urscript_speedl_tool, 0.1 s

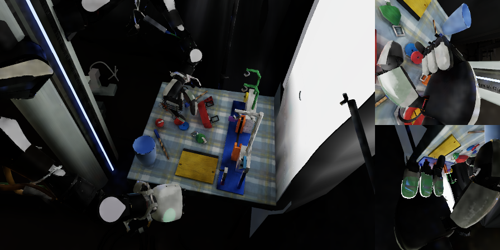R -93 702 300, -16 45 88, -93 -36 2, 65, tips 47 123 71, 58 37 85, 27 85 -4, 45 78 -12, 57 81 -32. L 6 756 622, 39 83 -39, -84 15 -52, 30, tips 37 -101 73, 40 -48 79, 18 -76 6, 34 -76 -8, 48 -75 -21. Camera 815, 0 79 61, 100 0 0

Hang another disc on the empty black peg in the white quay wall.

speedl(in_tool([0.000, 0.000, 0.000, 0.00, 0.00, 0.00]), a=5) # right
rq_move(65) # right
set_thumb([0.000, 0.000, 0.000]) # right
set_index([0.000, 0.000, 0.000]) # right
set_middle([0.000, 0.000, 0.000]) # right
set_ring([0.000, 0.000, 0.000]) # right
set_little([0.000, 0.000, 0.000]) # right
speedl(in_tool([-0.036, 0.006, 0.007, -0.18, -0.55, -0.28]), a=5) # left
rq_move(137) # left
set_thumb([-0.002, -0.016, 0.003]) # left
set_index([0.000, 0.015, 0.005]) # left
set_middle([0.000, 0.000, 0.000]) # left
set_ring([0.000, 0.000, 0.000]) # left
set_little([0.000, 0.000, 0.000]) # left
